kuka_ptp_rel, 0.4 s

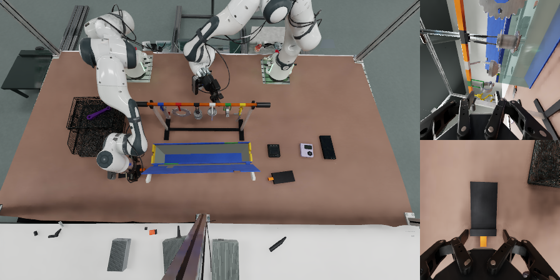R joints 30 58 -27 -75 28 125 78, 721 -406 11, -2 0 -100, -99 -14 2, 88. L joints -70 37 -9 -109 85 72 -65, 390 82 259, 89 45 12, 17 -6 -98, 58. Camera 868 27 1050, -31 0 -95, -1 100 0

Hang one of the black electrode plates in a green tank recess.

R: PTP_REL {A1 -0.30, A2 -0.13, A3 0.48, A4 -0.02, A5 -0.46, A6 0.21, A7 0.21}
R: GRIP(88.0)
L: GRIP(58.2)
